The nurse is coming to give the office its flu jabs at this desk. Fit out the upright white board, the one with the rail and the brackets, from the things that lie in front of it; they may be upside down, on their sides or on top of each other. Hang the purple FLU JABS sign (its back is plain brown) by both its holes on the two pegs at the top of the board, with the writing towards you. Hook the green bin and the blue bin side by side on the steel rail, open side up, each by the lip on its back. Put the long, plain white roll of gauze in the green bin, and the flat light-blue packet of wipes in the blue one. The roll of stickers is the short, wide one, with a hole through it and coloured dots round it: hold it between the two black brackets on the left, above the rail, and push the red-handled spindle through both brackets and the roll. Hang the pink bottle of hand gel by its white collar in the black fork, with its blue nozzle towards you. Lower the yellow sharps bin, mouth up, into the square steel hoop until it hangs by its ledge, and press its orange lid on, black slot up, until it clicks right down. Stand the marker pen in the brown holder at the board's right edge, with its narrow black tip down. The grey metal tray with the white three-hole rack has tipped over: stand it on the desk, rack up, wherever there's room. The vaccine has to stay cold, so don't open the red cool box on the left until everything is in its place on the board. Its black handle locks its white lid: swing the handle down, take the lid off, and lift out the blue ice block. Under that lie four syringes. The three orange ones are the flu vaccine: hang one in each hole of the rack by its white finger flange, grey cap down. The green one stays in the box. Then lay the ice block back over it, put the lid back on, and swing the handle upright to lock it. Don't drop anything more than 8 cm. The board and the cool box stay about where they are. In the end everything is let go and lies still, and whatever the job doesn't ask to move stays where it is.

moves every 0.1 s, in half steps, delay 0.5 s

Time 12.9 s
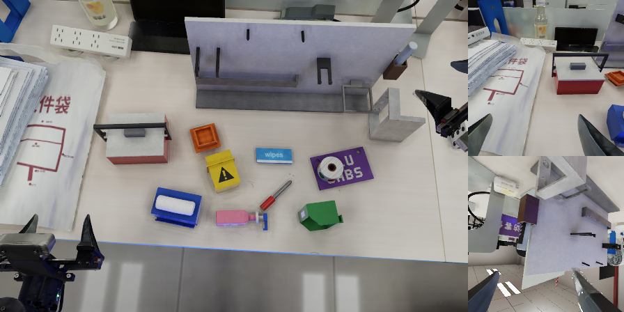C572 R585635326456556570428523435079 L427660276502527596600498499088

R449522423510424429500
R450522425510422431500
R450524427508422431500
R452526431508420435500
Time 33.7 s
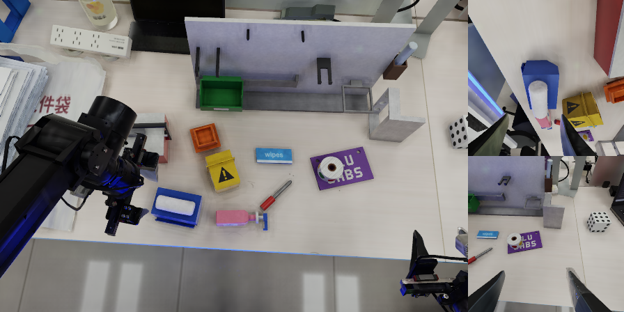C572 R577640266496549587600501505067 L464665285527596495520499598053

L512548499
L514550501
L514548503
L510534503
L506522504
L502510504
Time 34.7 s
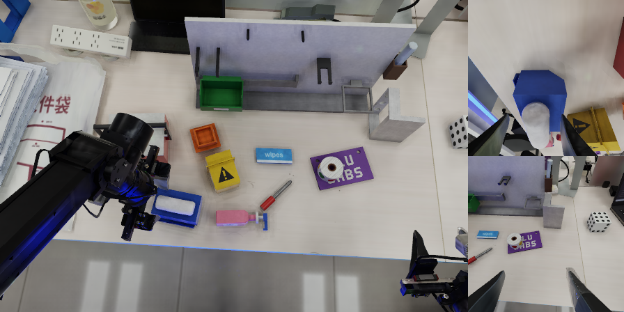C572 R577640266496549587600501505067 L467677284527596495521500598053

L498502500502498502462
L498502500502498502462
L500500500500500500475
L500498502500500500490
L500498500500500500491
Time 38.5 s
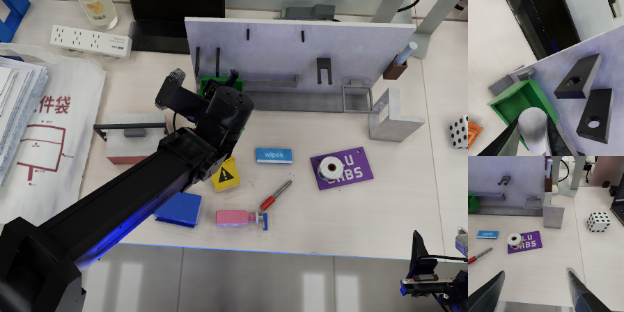C572 R577640266496549587600501505067 L491663338495556583548429551024

hold
hold
hold
hold
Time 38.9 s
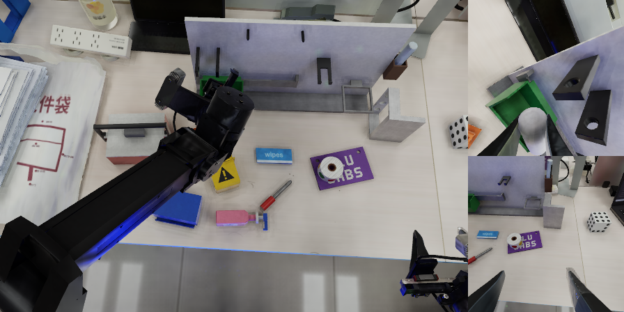C572 R577640266496549587600501505067 L491662339495555583548428550024

L498506502504502498490
L496510502508502496490
L496510504510504493490
L502504506508504494490
L506502508504502496490
L506504506
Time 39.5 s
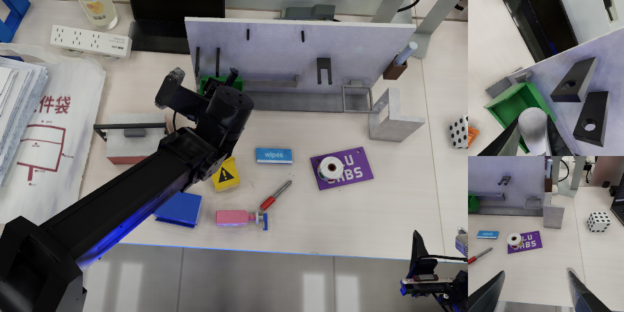C572 R577640266496549587600501505067 L490663339495554584548428549024

L504512506
L504512506
L504512506
L506512506
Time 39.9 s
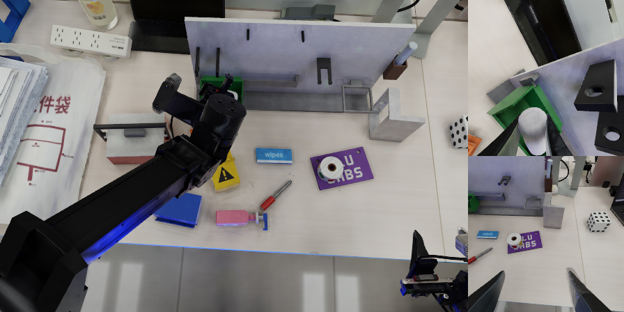C572 R577640266496549587600501505067 L489665340496550586547425546024

L506514506
L506510506
L506504504
L506498502
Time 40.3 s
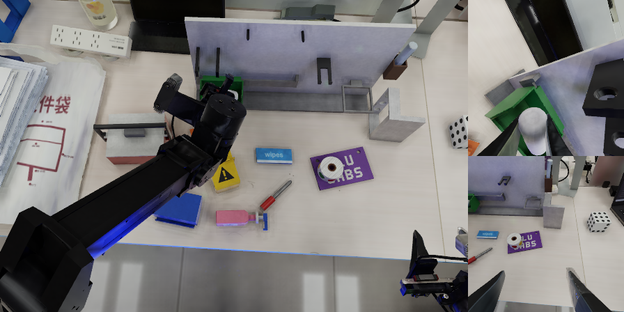C572 R577640266496549587600501505067 L489668341496551586547425547024

L506496502
L506496502
L506496502
L504498500
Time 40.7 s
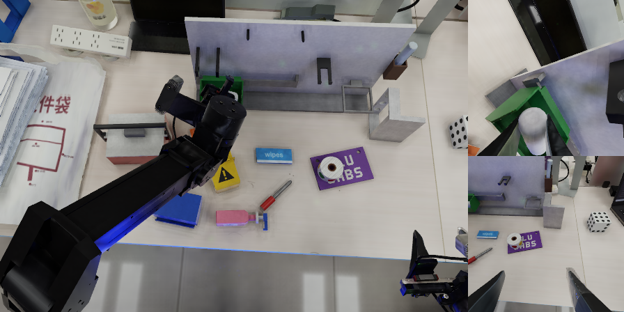C572 R577640266496549587600501505067 L489670341495551586547425547024

hold
hold
hold
L500500500500502500514
L500500500500502500514
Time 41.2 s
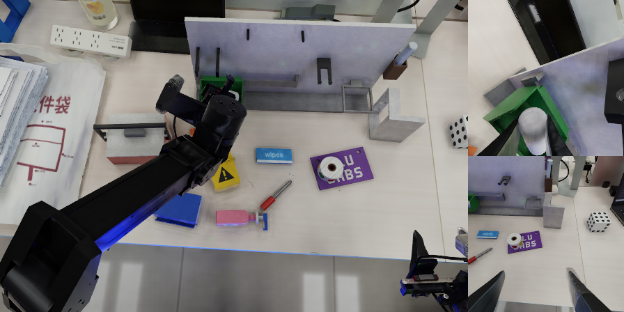C572 R577640266496549587600501505067 L490670341496551586547425546024

L500496494500500500510
L499492486
L498482470
L500472458
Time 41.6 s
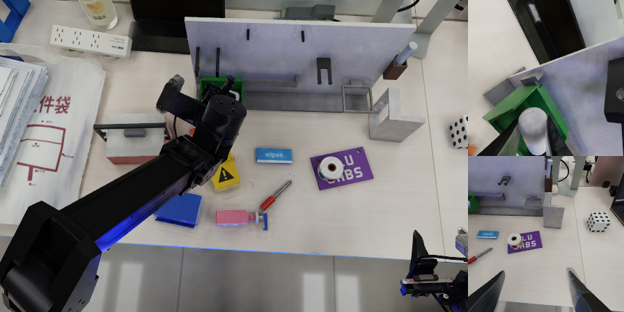C572 R577640266496549587600501505067 L490670341497551586547424546027

L504466440496502504500
L506466428490506509500
L511470407475518521500
L514474395464526532500
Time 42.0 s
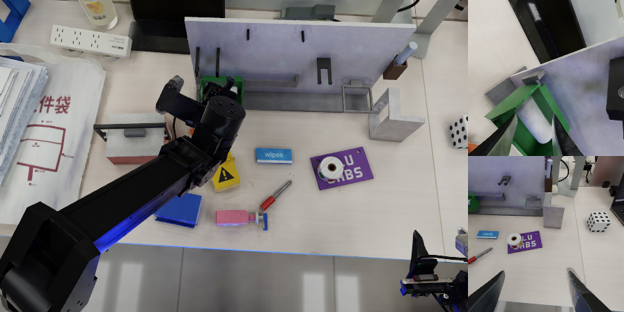C572 R577640266496549587600501505067 L490669339497551586547425546037

L517490383449538545500
L519502377439546552500
L511522385433550554500
L506534393435548552500
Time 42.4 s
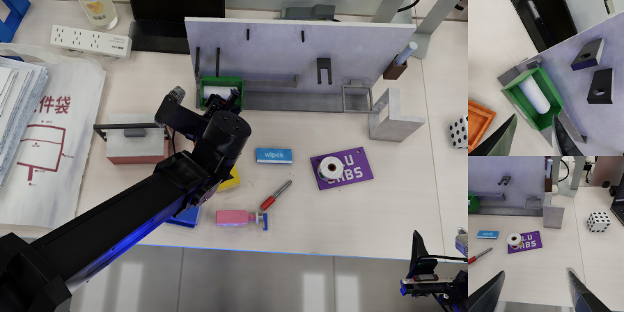C572 R577640266496549587600501505067 L492661327500555583553429547037

L499554420443540545500
L493562442452532537500
L490560469467522524500
L489552487481512515500
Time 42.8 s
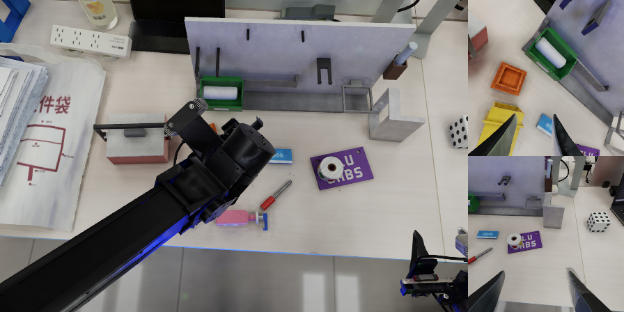C572 R577640266496549587600501505067 L498657307502579561580463546037

L492534498490506509500
L492522500494502506500
L494512498
L496508496
